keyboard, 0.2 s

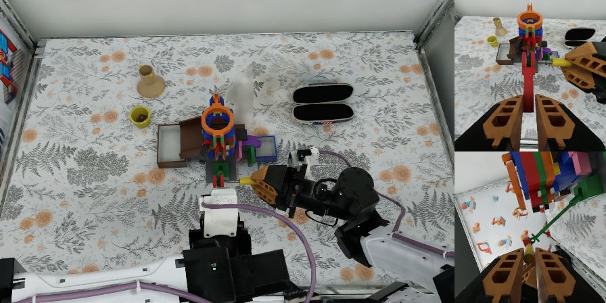R 52 669 243, -95 7 31, -1 96 -26, 14. L -20 663 170, -3 66 75, 100 0 5, 13. Camera 845, -1 91 42, 100 1 0

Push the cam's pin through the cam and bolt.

R> x12 L> f1 w1 x13
